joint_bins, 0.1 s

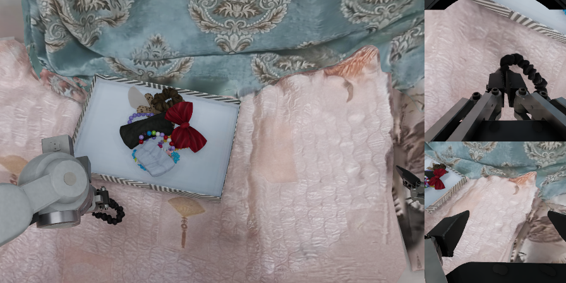R joints -105 43 56 127 46 -35 -7, 413 -326 260, 77 22 -59, 28 -96 1, 98. L joints -13 -39 82 -95 -132 22 -46, 458 244 62, 19 -3 -98, 6 -100 4, 7. Camera 120 58 1055, 41 -5 -91, -13 -99 0

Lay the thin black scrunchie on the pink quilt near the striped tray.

128 128 128 128 128 128 128 255 131 127 129 131 131 126 131 0
